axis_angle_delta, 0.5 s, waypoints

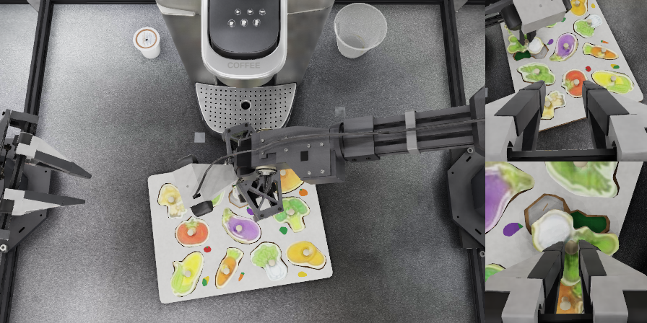R 20 6 41, 2 13 -99, 93 36 7, 10. L -30 218 241, -10 -87 -48, -99 11 1, 28. Camera -138 -1 792, 25 1 -97, 0 -100 -1

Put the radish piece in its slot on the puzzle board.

right position: -0.4 0.4 -1.1; rotation: 0.79 0.00 0.61 1.6; gripper: 0.0
left position: 0.0 0.0 0.0; rotation: 0.46 0.86 0.20 0.1; gripper: 2.8
